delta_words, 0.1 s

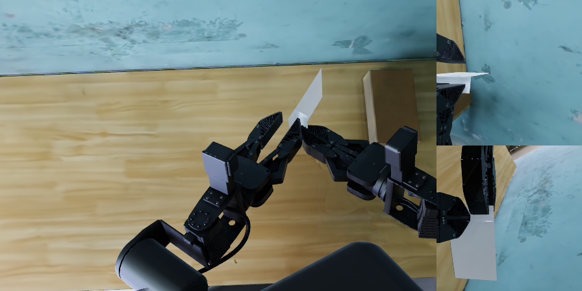R 155 912 228, -70 42 58, 69 21 69, 1. L 117 892 237, 55 28 78, 81 -38 -44, 32. Camera 1073, 0 98 22, 100 0 0

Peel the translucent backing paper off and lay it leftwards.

R right 0 tipaway 0 close 1 L right 0 close 5
